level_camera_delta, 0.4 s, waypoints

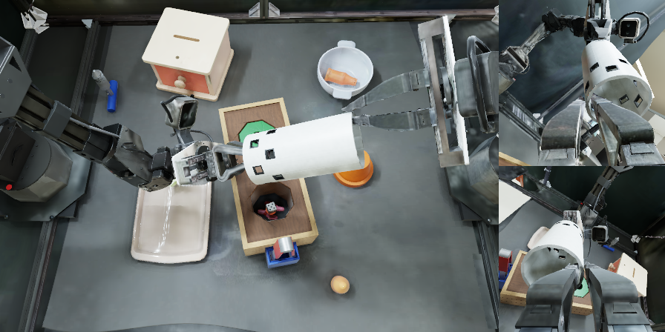R 111 366 210, -91 42 2, -19 -45 87, 5. L 6 468 200, 90 -43 -1, -38 -78 -50, 5. Camera 696, -3 93 37, 100 4 0

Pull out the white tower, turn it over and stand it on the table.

R500500501500500500495 L499500498500500500521
